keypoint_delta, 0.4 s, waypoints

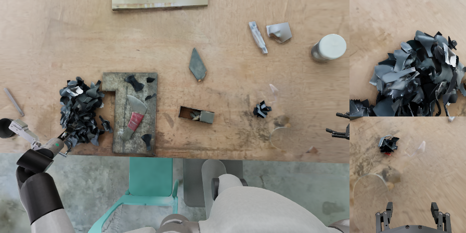R 594 721 1, -59 71 38, 57 3 82, 69. L -549 756 -22, -15 89 44, 67 -23 70, 25. Camera 855, -8 100 4, 100 8 0

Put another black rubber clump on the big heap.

R500500500 L499516501524496518482509478
